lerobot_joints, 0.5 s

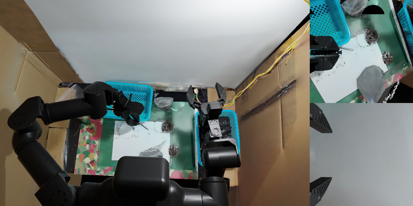R joints 6 -8 -12 -160 -17 72 4, 482 -242 278, 96 13 -24, 13 -99 1, 108. L joints -91 48 -101 -119 29 39 -60, 340 66 90, -18 -30 -94, -90 43 4, 14. Camera 80 -49 1229, 30 2 -95, 3 -100 -1
{"right_j1.pos": 6.4, "right_j2.pos": -7.6, "right_j3.pos": -12.5, "right_j4.pos": -159.8, "right_j5.pos": -17.3, "right_j6.pos": 71.6, "right_j7.pos": 3.6, "right_grip.pos": 100, "left_j1.pos": -91.0, "left_j2.pos": 48.1, "left_j3.pos": -100.9, "left_j4.pos": -119.2, "left_j5.pos": 28.8, "left_j6.pos": 39.3, "left_j7.pos": -60.3, "left_grip.pos": 13}

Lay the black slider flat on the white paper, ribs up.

{"right_j1.pos": 6.4, "right_j2.pos": -7.6, "right_j3.pos": -12.5, "right_j4.pos": -159.8, "right_j5.pos": -17.3, "right_j6.pos": 71.6, "right_j7.pos": 3.6, "right_grip.pos": 100, "left_j1.pos": -90.4, "left_j2.pos": 46.7, "left_j3.pos": -104.8, "left_j4.pos": -119.9, "left_j5.pos": 17.2, "left_j6.pos": 22.4, "left_j7.pos": -70.9, "left_grip.pos": 0}
